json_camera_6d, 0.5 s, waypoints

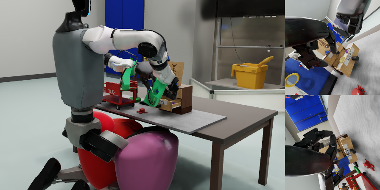R 138 10 1117, 75 54 38, -51 10 86, 0, tips 7 84 126, 5 93 121, -42 41 60. L 49 -37 1250, 41 67 62, -76 -13 64, 38, tips 3 -62 131, -1 -109 127, -42 -40 59. Camera 352, 0 -98 -20
{"right": {"position": [0.138, 0.010, 1.117], "rotation": [-0.429, 0.833, -0.349, -0.508, 0.098, 0.856], "gripper": 0.000, "thumb": [0.007, 0.084, 0.126], "index": [0.005, 0.093, 0.121], "middle": [-0.042, 0.041, 0.060]}, "left": {"position": [0.049, -0.037, 1.250], "rotation": [-0.512, 0.727, -0.457, -0.757, -0.130, 0.641], "gripper": 0.038, "thumb": [0.003, -0.062, 0.131], "index": [-0.001, -0.109, 0.127], "middle": [-0.042, -0.040, 0.059]}}

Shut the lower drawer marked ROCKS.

{"right": {"position": [0.102, 0.027, 1.153], "rotation": [-0.186, 0.941, -0.282, -0.563, 0.133, 0.815], "gripper": 0.000, "thumb": [0.007, 0.084, 0.126], "index": [0.005, 0.093, 0.121], "middle": [-0.042, 0.041, 0.060]}, "left": {"position": [-0.015, -0.055, 1.283], "rotation": [-0.471, 0.647, -0.599, -0.827, -0.088, 0.555], "gripper": 0.044, "thumb": [0.003, -0.062, 0.131], "index": [-0.001, -0.108, 0.126], "middle": [-0.042, -0.040, 0.059]}}
